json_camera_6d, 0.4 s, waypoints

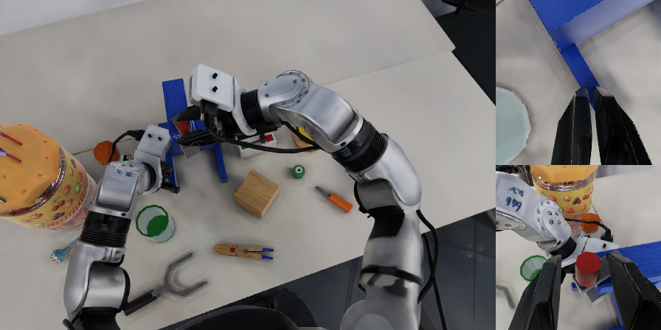R -96 -54 499, -91 19 38, -3 -91 41, 32. L -169 10 700, 19 -11 98, 94 31 -15, 3. Camera 680, 0 -40 -92
{"right": {"position": [-0.096, -0.054, 0.499], "rotation": [-0.421, -0.361, -0.832, -0.025, -0.912, 0.409], "gripper": 0.032}, "left": {"position": [-0.169, 0.010, 0.700], "rotation": [0.285, -0.945, -0.160, 0.939, 0.309, -0.149], "gripper": 0.003}}

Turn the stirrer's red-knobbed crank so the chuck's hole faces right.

{"right": {"position": [-0.100, -0.053, 0.501], "rotation": [-0.422, -0.357, -0.833, -0.029, -0.913, 0.406], "gripper": 0.008}, "left": {"position": [-0.169, 0.018, 0.708], "rotation": [0.291, -0.944, -0.156, 0.938, 0.313, -0.149], "gripper": 0.002}}
